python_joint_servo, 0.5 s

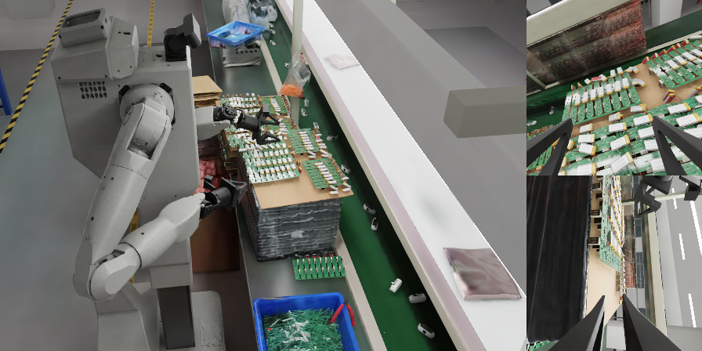R joints 34 -45 31 137 70 -10 2, 288 -34 309, 75 64 -16, 19 2 98, 19. L joints -26 17 0 -139 -3 46 1, 447 245 360, 92 0 -38, -13 -94 -30, 89. Camera 147 -1592 1426, 11 82 -56, 99 -13 0
right.servo_j([0.596, -0.780, 0.533, 2.399, 1.226, -0.180, 0.039])
right.gripper.move(0.019)
left.servo_j([-0.447, 0.304, -0.003, -2.432, -0.053, 0.811, 0.023])
left.gripper.move(0.089)

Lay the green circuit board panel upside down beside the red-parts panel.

right.servo_j([0.534, -0.780, 0.584, 2.380, 1.315, -0.147, 0.068])
